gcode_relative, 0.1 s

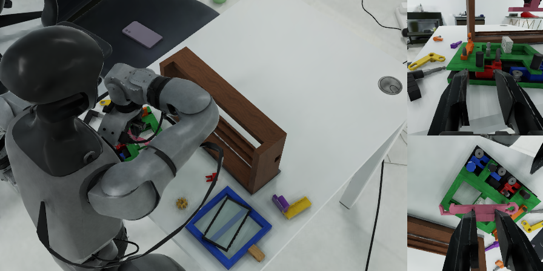R 171 70 116, -2 -1 -100, -31 95 -1, 19. L 115 156 37, 97 -24 2, -24 -97 0, 28. Camera -168 -475 1054, 40 38 -84, 69 -72 0

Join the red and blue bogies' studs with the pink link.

T1 G91 G1 X-1.3 Y2.8 Z-4.4 A0.0 B0.1 C0.3 S0.0
T2 G91 G1 X0.0 Y0.0 Z0.0 A0.0 B0.0 C0.0 S28.6
